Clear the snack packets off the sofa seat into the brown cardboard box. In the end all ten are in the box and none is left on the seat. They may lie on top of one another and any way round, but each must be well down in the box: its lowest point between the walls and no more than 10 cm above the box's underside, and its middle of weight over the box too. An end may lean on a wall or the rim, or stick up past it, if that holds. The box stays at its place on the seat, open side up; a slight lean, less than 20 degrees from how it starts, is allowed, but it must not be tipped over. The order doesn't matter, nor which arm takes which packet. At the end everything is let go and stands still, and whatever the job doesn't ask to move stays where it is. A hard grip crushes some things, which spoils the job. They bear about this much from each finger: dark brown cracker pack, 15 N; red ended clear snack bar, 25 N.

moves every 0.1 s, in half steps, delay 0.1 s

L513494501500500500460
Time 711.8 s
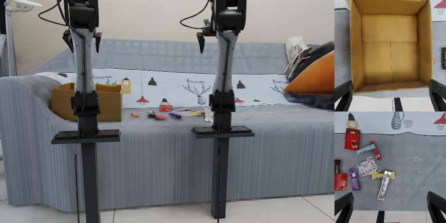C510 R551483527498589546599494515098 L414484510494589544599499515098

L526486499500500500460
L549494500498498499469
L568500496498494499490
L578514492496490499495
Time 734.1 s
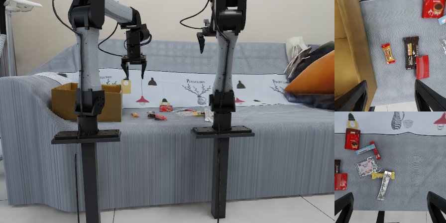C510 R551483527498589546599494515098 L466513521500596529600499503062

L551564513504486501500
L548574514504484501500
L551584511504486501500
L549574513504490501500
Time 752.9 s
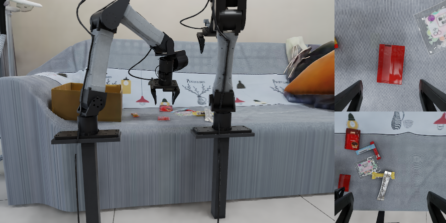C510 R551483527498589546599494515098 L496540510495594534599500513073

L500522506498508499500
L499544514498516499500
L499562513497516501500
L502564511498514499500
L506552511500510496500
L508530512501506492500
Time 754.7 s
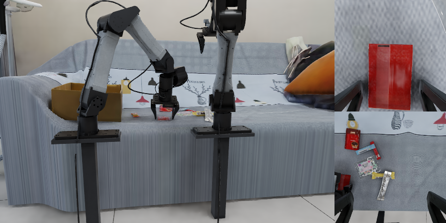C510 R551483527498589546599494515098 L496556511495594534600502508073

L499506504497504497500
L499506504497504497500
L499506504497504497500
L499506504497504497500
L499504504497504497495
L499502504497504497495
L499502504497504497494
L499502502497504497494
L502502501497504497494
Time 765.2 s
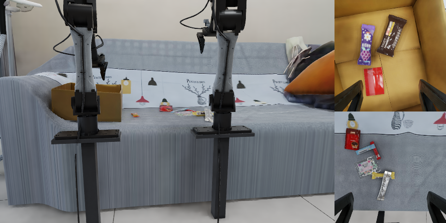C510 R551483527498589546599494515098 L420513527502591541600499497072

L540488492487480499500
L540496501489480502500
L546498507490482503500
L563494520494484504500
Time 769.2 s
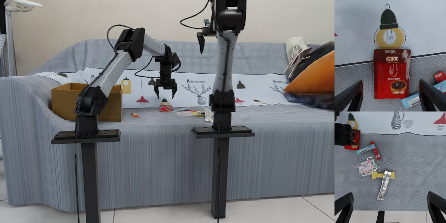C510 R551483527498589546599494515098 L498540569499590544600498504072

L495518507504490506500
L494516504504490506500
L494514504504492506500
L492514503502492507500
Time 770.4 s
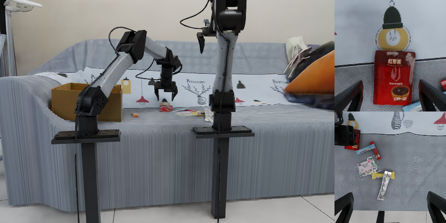C510 R551483527498589546599494515098 L497543570495589546600501509072

hold
hold
L497502497
L498502495
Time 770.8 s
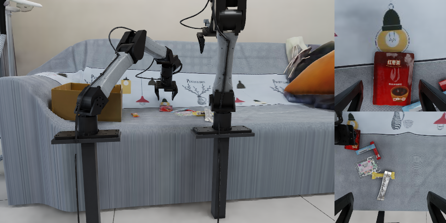C510 R551483527498589546599494515098 L498543570495589546600501509072

L497502497
L499502497
hold
hold
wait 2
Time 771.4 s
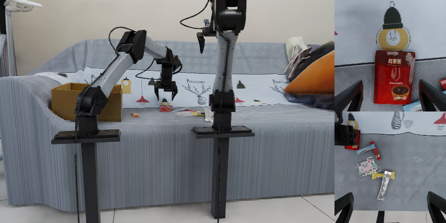C510 R551483527498589546599494515098 L497543570495589546600502509072

L504506501500504500521
L506510500500508500521
L507514503500510500511
L507520503500512500500
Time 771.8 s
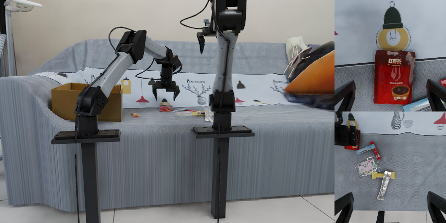C510 R551483527498589546599494515098 L497543570495589546600502508092

L510526502500514500500
L511530500500514500500
L509530499500512500500
L507528503500508500500
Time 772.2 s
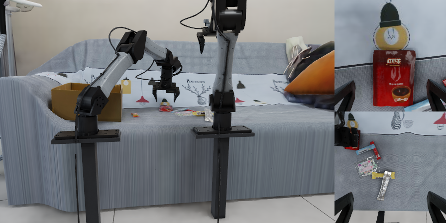C510 R551483527498589546599494515098 L498545570495589545600503505093

L507524503501508498500
L507526503501506498500
L508530501501506498500
L508530501501506498500
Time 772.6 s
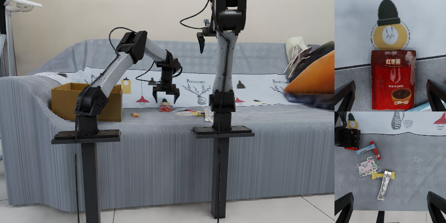C510 R551483527498589546599494515098 L498547570496589546600503504093

L506534500
L504534500
L506532500
L506530500
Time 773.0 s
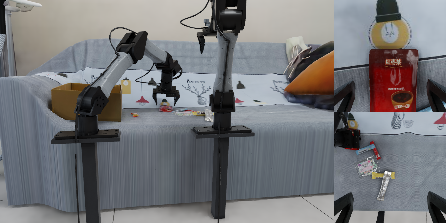C510 R551483527498589546599494515098 L498549570496589546600503504093

L506530500
L506532496
L506534491
L504532489
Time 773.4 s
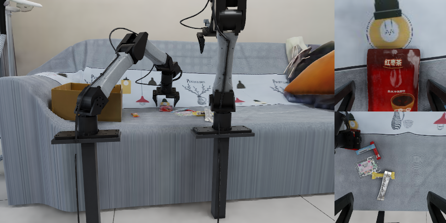C510 R551483527498589546599494515098 L498552570496589546600503504093

L507528488
L511520489501506498500
L511518487501506496500
L500500500500500500500
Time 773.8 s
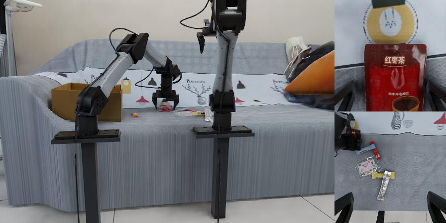C510 R551483527498589546599494515098 L498555569496589546600503504093

L500500500
hold
hold
hold
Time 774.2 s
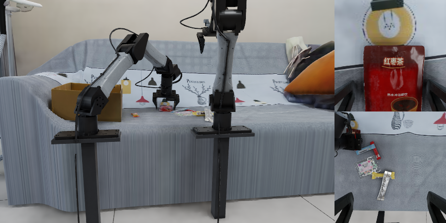C510 R551483527498589546599494515098 L498555570496589546600502504093

L501504498500500500495
L500504500503500499495
L500504500503500499491
L500504500503500499491
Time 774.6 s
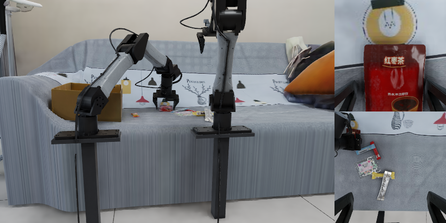C510 R551483527498589546599494515098 L498555569496589546600503504087

L500504500501500498491
L500504500500500500491
L499502497499500502491
L497502497499500502491
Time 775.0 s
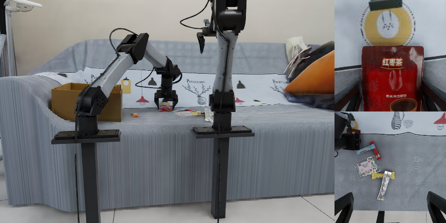C510 R551483527498589546599494515098 L498555570497588547600502504074

L497502497499500502491
L495502496499500502491
L493502495497500501491
L493502495497500501491
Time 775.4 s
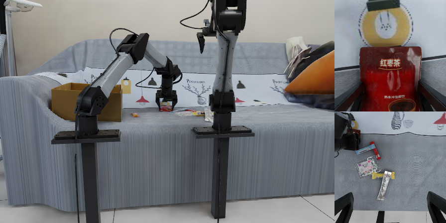C510 R551483527498589546599494515098 L499555570497588547600501504066

L496502494497500503495
L496502494497500501495
L492488488497500501495
L489472485497500501506
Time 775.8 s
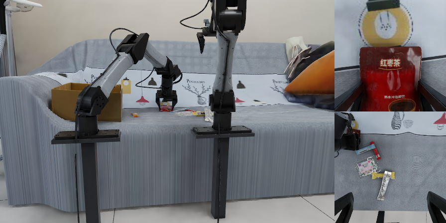C510 R551483527498589546599494515098 L499555570497588547600501504066

L482446474497498503500
L476420467
L460386461500492500500
L452356464505488498500
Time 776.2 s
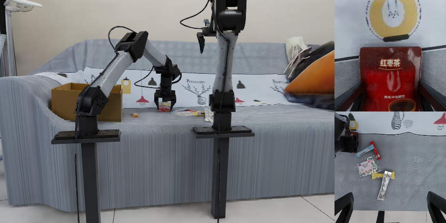C510 R551483527498589546599494515098 L496554565495590543600504503066

L436338466510482495500
L445370481510484495500
L428384476507480498500
L411400474503478499500
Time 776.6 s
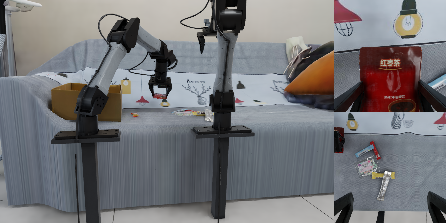C510 R551483527498589546599494515098 L489536561494589545600503508066

L390396463503474499500
L386396466505476498500
L395400472508478497500
L408414477508480497500
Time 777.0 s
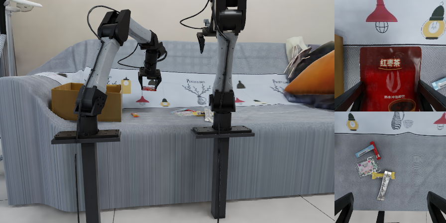C510 R551483527498589546599494515098 L474526556488590543598504519066

L440440483505486498500
L437450484504486500500
L429450483505486498500
L411442480507484498500
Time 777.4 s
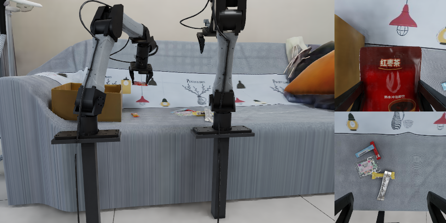C510 R551483527498589546599494515098 L464521554485590541596504526066

L429440485510486497500
L432442486510490497500
L432452486507490498500
L417458482507490498500
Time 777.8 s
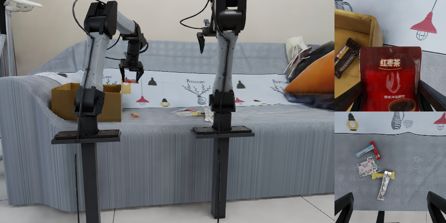C510 R551483527498589546599494515098 L452518552481590540594504535066

L434458487507492498500
L436458488508494497500
L438460493510496497500
L425466490510494497500
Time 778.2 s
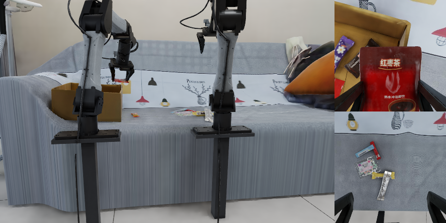C510 R551483527498589546599494515098 L439517549477590537591505542066

L439464496510494495500
L444466502514496497500
L442468505515496495500
L428474504515494495500
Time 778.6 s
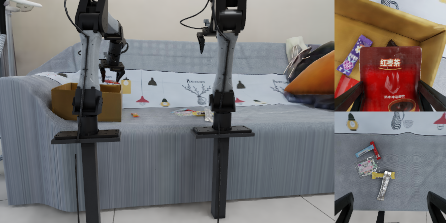C510 R551483527498589546599494515098 L428519547474591534588507548066

L443468510517496496500
L446474511518498498500
L446480513518500498500
L433488512518498498500
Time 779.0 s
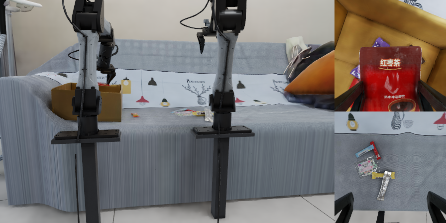C510 R551483527498589546599494515098 L417521545473591531585507553066

L445478515518498498500
L450488519518498498500
L453498522518500498500
L447512520518498498500
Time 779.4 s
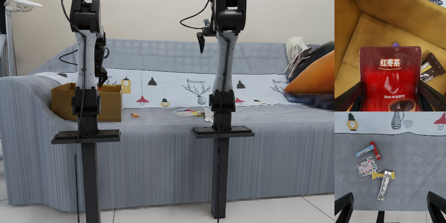C510 R551483527498589546599494515098 L407525544471591530582507557066

L452506520515498500500
L468508526517502500500
L483512532515504500500
L487520527513504499500
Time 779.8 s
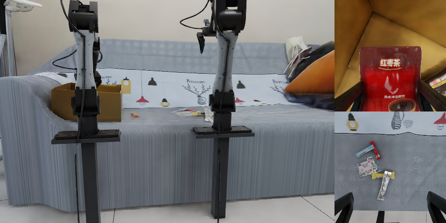C510 R551483527498589546599494515098 L400530542470590531580506560066

L485516526513504499500
L485512526511504498500
L487508527511504498500
L489506528511504498500
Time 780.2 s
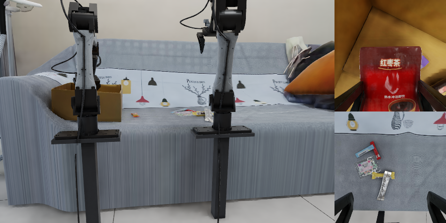C510 R551483527498589546599494515098 L398535542470590531579505561066

L490506526511504500500
L489508523509504499500
L489506523509504499500
L491502522509502499500
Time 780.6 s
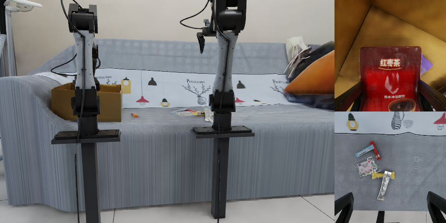C510 R551483527498589546599494515098 L397537543470590532579505561066

L493496523509504499500
L495492524509504499500
L496492522509504499500
L496492520509504499500
